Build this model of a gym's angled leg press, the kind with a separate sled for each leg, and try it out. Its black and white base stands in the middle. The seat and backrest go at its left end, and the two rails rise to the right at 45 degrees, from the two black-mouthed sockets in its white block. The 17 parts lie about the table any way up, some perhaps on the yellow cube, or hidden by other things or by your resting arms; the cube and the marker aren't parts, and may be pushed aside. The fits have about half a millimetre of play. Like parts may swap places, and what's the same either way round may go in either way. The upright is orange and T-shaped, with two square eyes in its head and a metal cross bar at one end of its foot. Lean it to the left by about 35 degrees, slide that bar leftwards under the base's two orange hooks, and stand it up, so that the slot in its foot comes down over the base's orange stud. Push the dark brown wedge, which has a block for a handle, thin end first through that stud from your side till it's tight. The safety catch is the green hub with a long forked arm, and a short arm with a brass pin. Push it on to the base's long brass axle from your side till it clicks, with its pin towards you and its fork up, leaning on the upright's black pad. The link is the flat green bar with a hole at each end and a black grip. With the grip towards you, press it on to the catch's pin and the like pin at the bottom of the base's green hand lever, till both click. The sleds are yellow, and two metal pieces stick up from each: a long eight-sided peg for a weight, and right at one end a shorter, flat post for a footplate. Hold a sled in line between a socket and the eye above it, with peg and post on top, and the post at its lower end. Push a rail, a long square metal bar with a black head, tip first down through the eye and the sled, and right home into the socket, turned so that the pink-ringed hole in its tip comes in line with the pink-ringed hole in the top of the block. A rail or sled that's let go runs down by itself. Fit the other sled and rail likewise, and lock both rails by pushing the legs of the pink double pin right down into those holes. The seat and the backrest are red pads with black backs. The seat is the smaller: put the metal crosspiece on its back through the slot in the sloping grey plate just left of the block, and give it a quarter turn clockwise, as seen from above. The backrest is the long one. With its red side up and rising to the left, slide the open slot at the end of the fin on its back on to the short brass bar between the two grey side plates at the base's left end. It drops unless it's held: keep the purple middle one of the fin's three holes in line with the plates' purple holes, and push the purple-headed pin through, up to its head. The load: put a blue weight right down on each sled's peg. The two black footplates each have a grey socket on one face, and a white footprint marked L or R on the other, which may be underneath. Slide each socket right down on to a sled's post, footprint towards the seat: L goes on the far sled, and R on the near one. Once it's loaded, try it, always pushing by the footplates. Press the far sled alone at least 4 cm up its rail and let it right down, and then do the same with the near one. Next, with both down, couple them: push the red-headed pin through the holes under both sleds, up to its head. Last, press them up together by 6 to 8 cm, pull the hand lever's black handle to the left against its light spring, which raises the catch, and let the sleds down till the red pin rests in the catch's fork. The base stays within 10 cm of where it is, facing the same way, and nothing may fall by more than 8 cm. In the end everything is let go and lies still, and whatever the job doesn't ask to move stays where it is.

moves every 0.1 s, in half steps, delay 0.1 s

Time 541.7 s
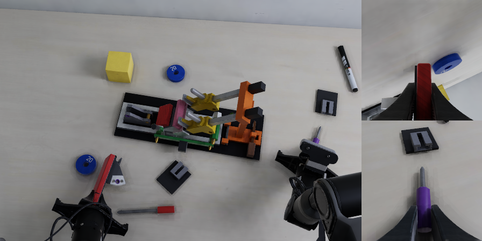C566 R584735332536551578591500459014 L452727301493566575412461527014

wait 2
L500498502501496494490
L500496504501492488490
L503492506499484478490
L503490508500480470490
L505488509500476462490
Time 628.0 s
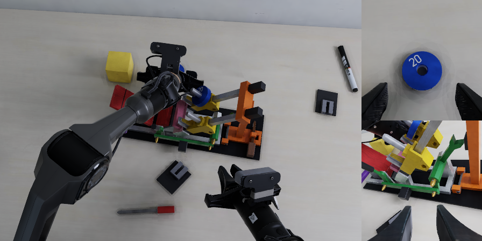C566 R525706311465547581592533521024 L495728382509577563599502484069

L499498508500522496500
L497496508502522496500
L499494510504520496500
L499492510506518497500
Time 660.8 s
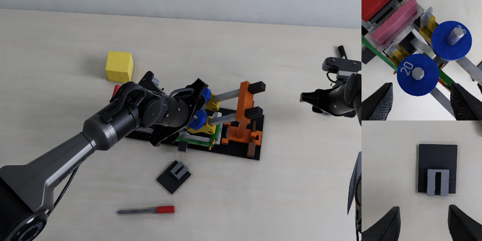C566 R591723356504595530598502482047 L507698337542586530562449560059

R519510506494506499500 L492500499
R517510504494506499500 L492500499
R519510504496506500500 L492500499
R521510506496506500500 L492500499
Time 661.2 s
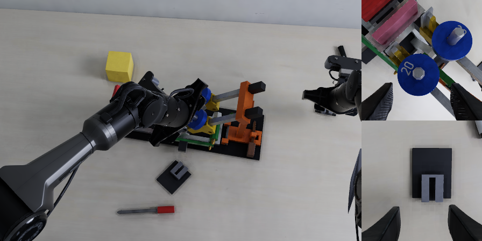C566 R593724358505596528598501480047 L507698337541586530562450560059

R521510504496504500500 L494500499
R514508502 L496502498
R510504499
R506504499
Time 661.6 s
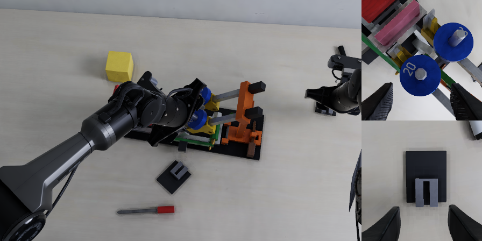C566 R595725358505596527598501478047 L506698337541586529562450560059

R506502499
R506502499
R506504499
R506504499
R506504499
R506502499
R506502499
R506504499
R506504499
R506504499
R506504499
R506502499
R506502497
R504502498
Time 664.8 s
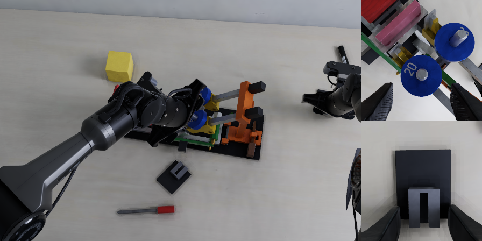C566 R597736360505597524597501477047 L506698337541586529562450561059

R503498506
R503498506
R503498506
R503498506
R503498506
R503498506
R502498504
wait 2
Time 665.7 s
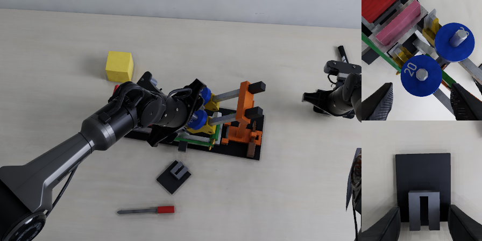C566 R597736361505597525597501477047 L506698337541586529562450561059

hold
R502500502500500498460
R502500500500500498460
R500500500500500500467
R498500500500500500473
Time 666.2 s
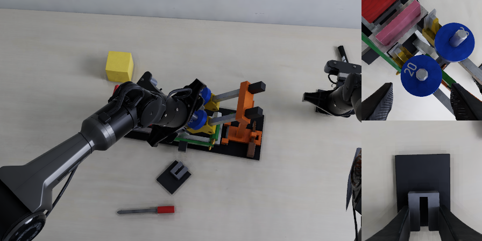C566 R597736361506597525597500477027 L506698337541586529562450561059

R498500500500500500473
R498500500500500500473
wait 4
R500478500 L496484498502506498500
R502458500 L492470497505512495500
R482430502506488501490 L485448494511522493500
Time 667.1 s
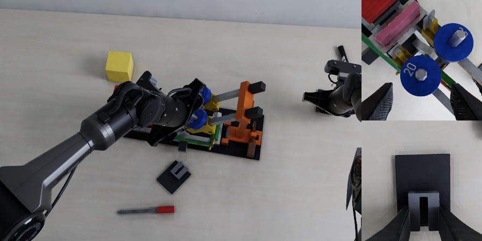C566 R597735361506597525597500477027 L505697337541586530563449559059

R460408505512478503490 L483434490515528488500
R442390507518466502490 L485432490518534486500
R428386504523460503490 L491434489520536485500
R425398495521460504490 L499448492521534487480
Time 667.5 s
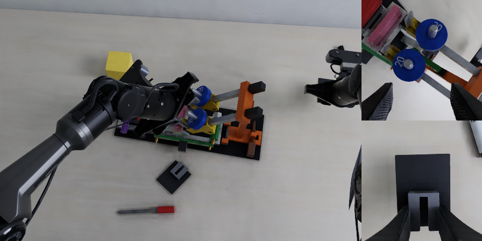C566 R593721363502594533599502487027 L502686337551580531566440545059

R430412488517462504490 L505458495519530488480
R438426487515468504490 L508468499517526488490
R440430483513470505490 L508472501517526490500
R437430479515470504490 L508472503517526490500
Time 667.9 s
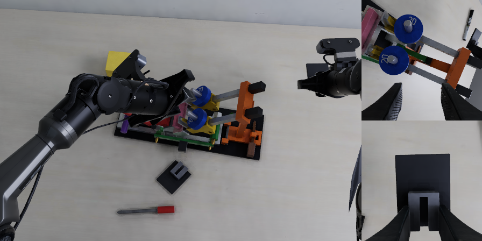C566 R583707363494590543600504506027 L502679337561573530568432527041

R439432479515470504490 L508472503517524490500
R437430477515470506490 L508470501517526488500
R435430476515468506490 L510468501516526486500
R436434473515470506490 L510468501517526488500
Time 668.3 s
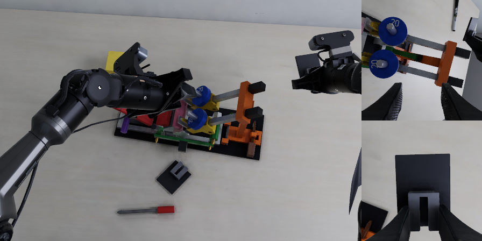C566 R575696362485586550598505521027 L503676338568567528567427512041

R434434470517468506490 L510470503516526486500
R433436466517468506490 L513472505516528486500
R435440465515470506490 L513476505514526486500
R433442464517470506490 L513484507514526486500
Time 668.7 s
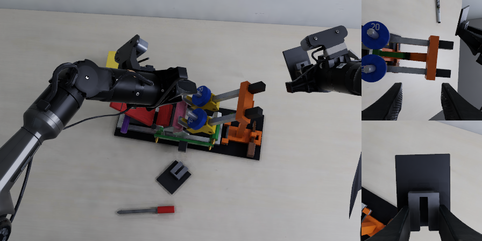C566 R566685359475580555593504537027 L503671339576560524562422496041

R431442458519470506490 L513488507514526486500
R435448459517472506490 L513490507512524486500
R433450458519470508490 L513488507511522487500
R428452454519468510490 L511488507510520485500
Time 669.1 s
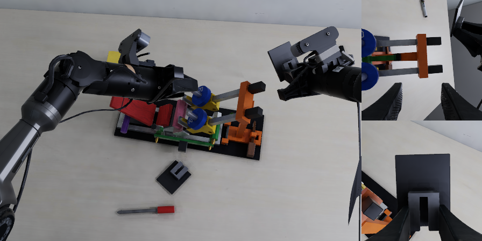C566 R556677354465573558587502550027 L504669340583553519556419482041

R435460457517470508490 L511490507509518487500
R430466456515468510490 L509490507509516487500
R428472454515468510490 L509490505507514489500
R437480459511472509490 L509490505507510489500
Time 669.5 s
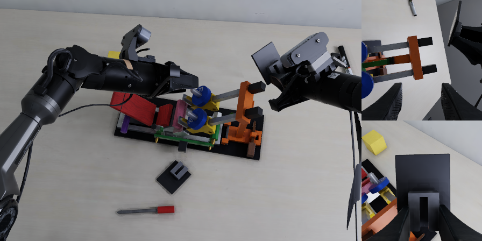C566 R547671349453566558578500563027 L504668341587547515550417474041

R441484463509474509490 L507492505505508491500
R450488466509476509490 L506494503503506494500
R454490467507478509490 L506496503501506494500
R462490472505482507490 L506496503501506494500
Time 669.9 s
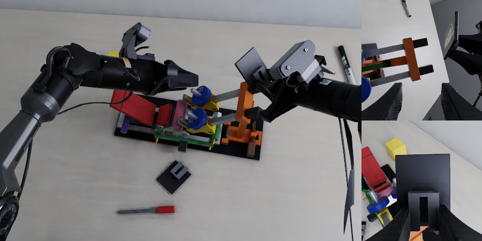C566 R539669345443561555570500572027 L505667342588545514547417470041

R467490476505484505490 L506496503499504494500
R471490477505486505490 L506498503
R473492477505486505490 L506498503
R473492477505486505490 L506498503
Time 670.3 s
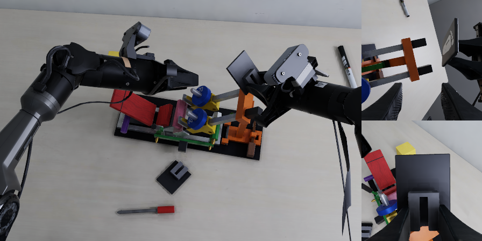C566 R535668343439558553565499576027 L505667342589544514546417469041

R477492479503488506490 L506498501
R477492479503490506490 L506498501
R475492479503490506490 L506498501
R480492480503490506490 L506498501
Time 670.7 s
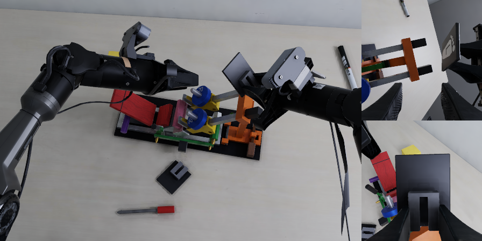C566 R533668342436556552562499578027 L505667342589544514546417469041

R484492484502492504490 L506498501
R488492485502494504490 L504498502
R490494485
R490494485
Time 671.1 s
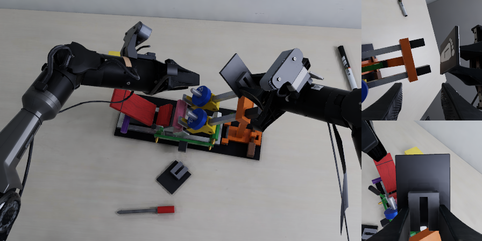C566 R532668341435556551561498579027 L505667342590542513544416469041

R490494487
R490492487
R490492487
R490494487
R490492487
R490494487
R490492487
R490492487
R490492487
R491492489
R491494489
R493496489
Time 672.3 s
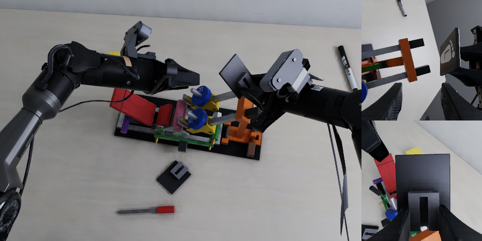C566 R532667341434555551561498580027 L505666342590542512544416469041

R493496489
R493496491
R493496491
R493496491
R493496491
R493496491
R493496491
R495498493
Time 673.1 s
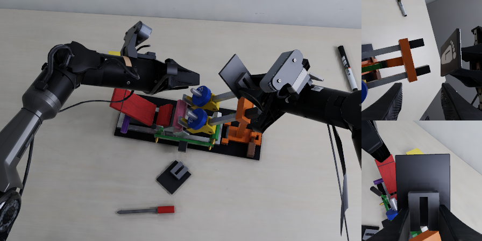C566 R532667341434555551560498580027 L505666342590542512544416469041

R497498494
R498500496
hold
hold
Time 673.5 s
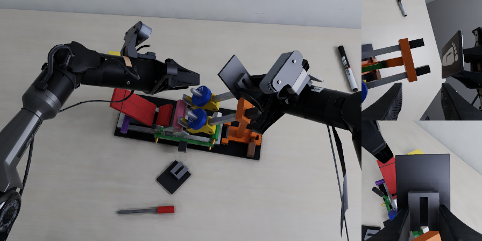C566 R531667340433554551560498580027 L505666342590542512544416469041

hold
R497518488497498494490
R491536479495496489490
R478552482490490483490
R469562494487488479490
R478546505490492485490
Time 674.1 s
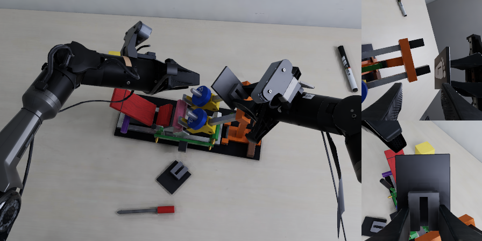C566 R528672336433559545555498584027 L505666342590542512544416469041

R481540510490494487490
R482532514493492489490
R484526514493494491490
R485524510493494493490
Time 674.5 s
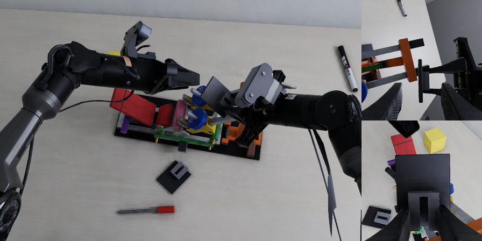C566 R524678336435566538550499587027 L505666342590542512544416469041

R493516509495498495490 L504512498498500502500
R499510508 L505520495
R501506508 L505526495494500503500
R501506508 L505528495494498503500
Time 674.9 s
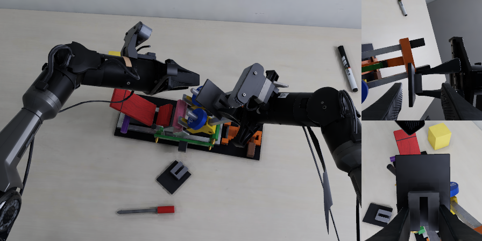C566 R522680336436568536548499588027 L505667342590543512544416469041

R501504508 L505522495
R501504508 L505522495496498502479
R503504510 L506522497496498502479
R503504510 L506524497494498503490
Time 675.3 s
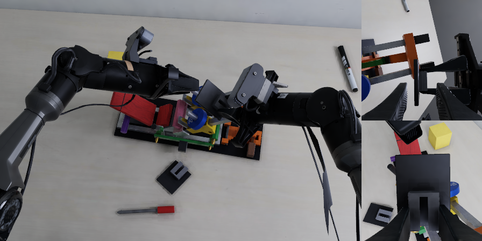C566 R522680336436568535548499588027 L506670341589543511545415471026

R503504510 L505524495
R503506510 L504518498
R503504510 L504512498
R503504506 L502508500
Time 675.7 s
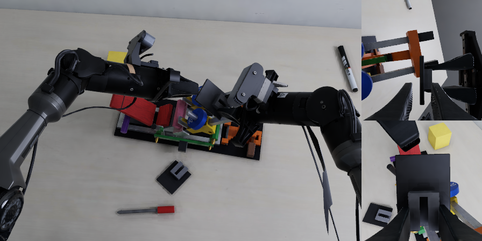C566 R522680336436568535548499588027 L506672340589544510545415473021

R503504506 L502508500
R503504506 L502508500
R503504506 L502508500
R501504506 L502508500
R501504506 L502506500
R502502504 L502504500
R502500504
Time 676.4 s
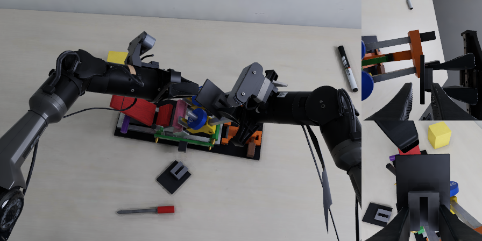C566 R522680336436568535548500588027 L506673340589545510546415474021

R502500504
R500500504
R500500504
R500500504
R502500504
R502502504
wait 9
L512506501
L524514501
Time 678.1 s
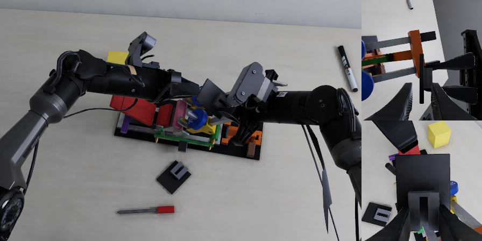C566 R522681336436569535548500588027 L507673340589545510546415474021

L522512501
L521510504
L519506506
L517502504
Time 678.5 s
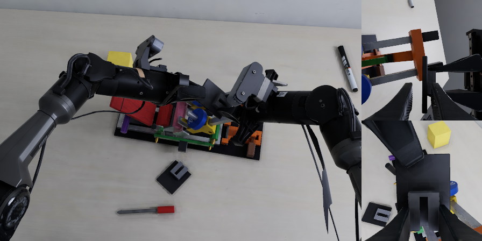C566 R522681336436569535548499588027 L510676340589545510546415475021

L517500504500500498500
L517498504
L515498506
L515498506
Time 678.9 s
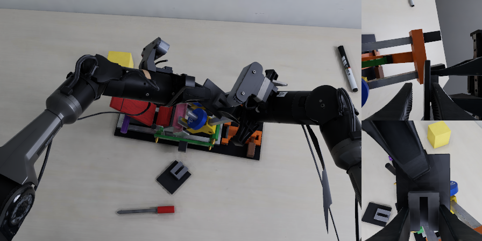C566 R522681336436569535548499588027 L513678340589545509546415475021

L517496506
L517496504
L510494503
L504492504
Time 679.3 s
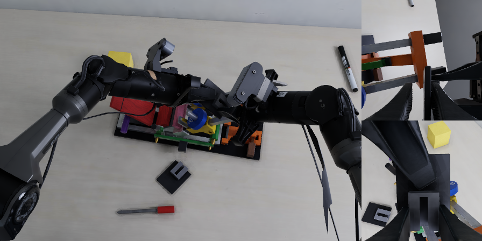C566 R522681336436569535548500588027 L515679341589545509546415475021

L502492504504500498479
L502492504504500498479
L500492504502500500493
L498494504
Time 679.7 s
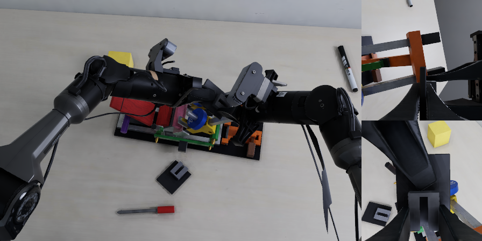C566 R522681336437569535548500588027 L516679340589545509545415474005

L498494504
L498494504
L498494504
L498494504
L498494504
L500494504
L500494504
L500496502
hold
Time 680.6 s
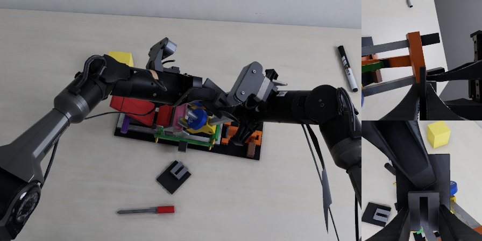C566 R522681337437569535548499588027 L516679341589545509546415473005

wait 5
R500500498500500500514
R500500498500500500513
R500500500500500500511
hold
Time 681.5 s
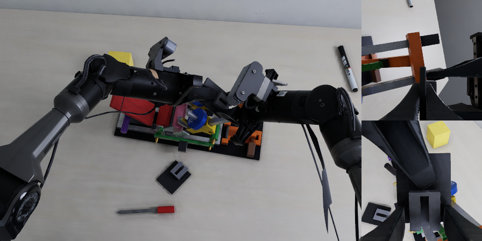C566 R522681337436569535548499588039 L516678341589545509546415476005

hold
hold
R511488493
R522476485
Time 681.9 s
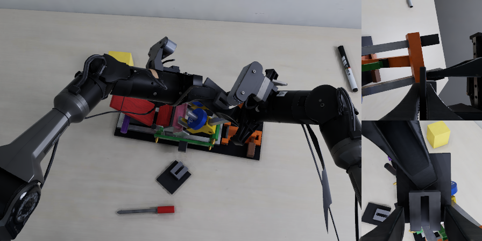C566 R522681337436569535548499588039 L516678341589545509546415475005

R530466480
R536464478
R530472482
R525478487
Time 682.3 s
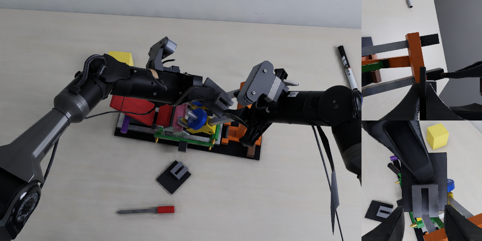C566 R526676334436568536548500588039 L516678341589545509546415474005

R515488494 L481506508502494502496
R512494499 L460514519502488504496
R508496499 L437520528503480508496
R506496499 L421520533505476509496
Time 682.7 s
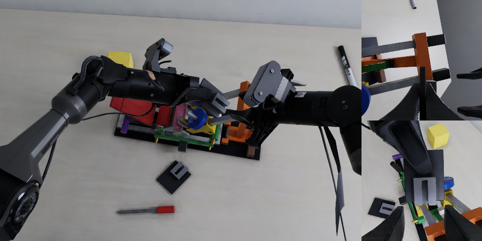C566 R528674333436568535548500588039 L513680342588546512548416476005

R506496499 L421518529505478509496
R506496499 L423524531505478511496
R506496499 L426532535506478513496
R506496499 L428538535504480516496
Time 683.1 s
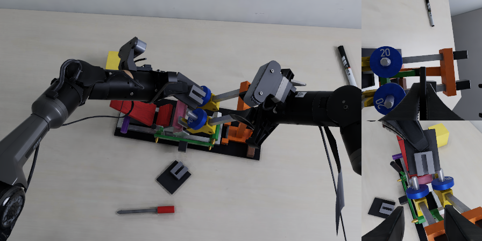C566 R528674333436568535548500588039 L501684348583550525555418481005

R506496499 L438546542504482516496
R504498500 L451550542504484516496
L464548536504488514496
L477554529502492514496
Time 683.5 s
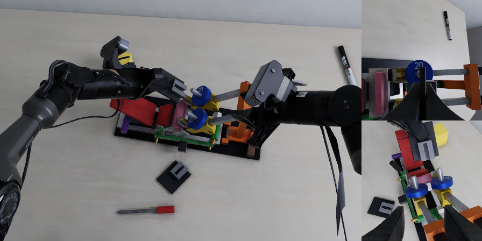C566 R528674333436568535548500588039 L492690354577555534562423485005

L486552522500494514496
L492546515499496512496
L493536511499498510496
L499530506501498508496
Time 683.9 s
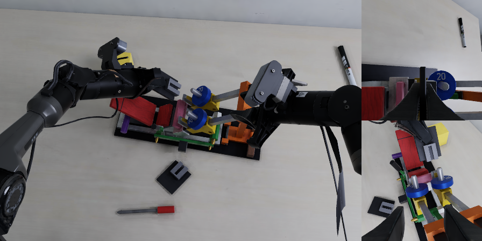C566 R528674333436568535548500588039 L489696358572559538566426488005

L504528502501500508496
L506526499501500506496
L506522497
L506522497
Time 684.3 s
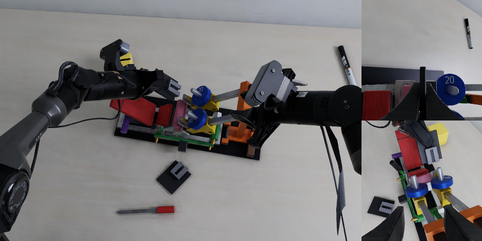C566 R528674333436568535548499588039 L490699359570560539569429487005

L510520497
L510518497
L505514495
L502512496
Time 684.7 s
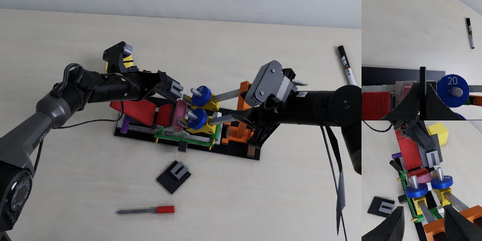C566 R528674333436568535548499588039 L491701359570560539569429487005

L500510496
L500510496
L500510496
L500510496
L500510498
L500508498
L502508498
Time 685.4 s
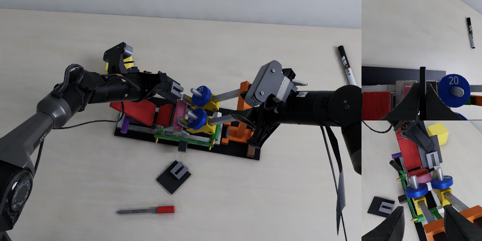C566 R528674333436568535548499588039 L491702359569560539569429487005

L502506498
L502506498
L500506498
L500506498
L500504498
L500504498
L500504498
L500504498
L500504498
L500504498
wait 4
L502504500498502502496
L506508499
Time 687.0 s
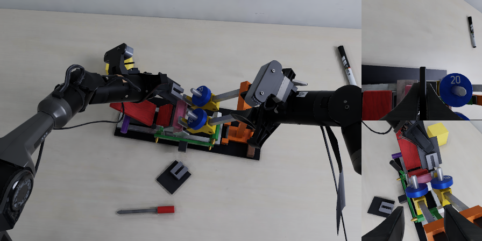C566 R528674333436568535548499588039 L491703359569561538569429488005

L506506499
L504498504
L502494504
L500494504
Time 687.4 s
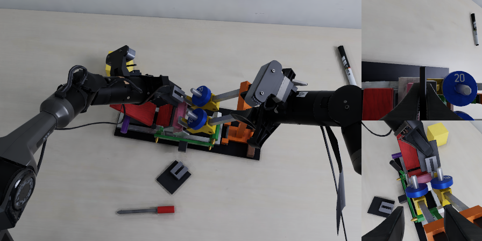C566 R528674333436568535548499588039 L492704358569562537570429489005

L501494506
L501494506
L500492504
L500492504
L501494506
L501492506
L500492504
L500492504
L501492506
L501492506
L501492506
L501492506
L500494504
L500494504
L500496502
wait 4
L502500502
L504502500
L504504500
L506504499
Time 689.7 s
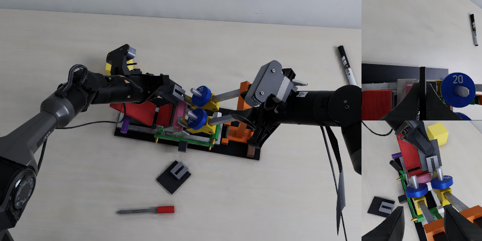C566 R528674333436568535548499588039 L492704359569562537570430488005

L506506499
L506506499
L506506499
L506506499
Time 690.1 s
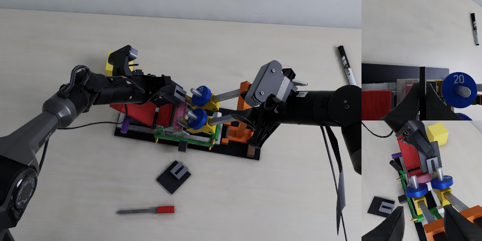C566 R528674333436568535548499588039 L493704358569562537570430488005

L504504500
L502504500
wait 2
L504504498
L506506497
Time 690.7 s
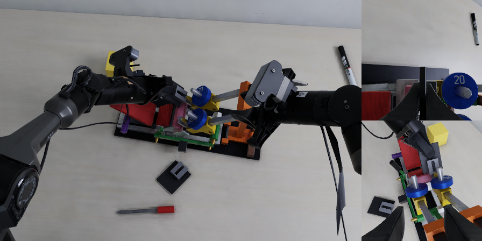C566 R528674333436568535548499588039 L493705359569562537570430487005

L508508497
L507508495
L507510495
L507510495
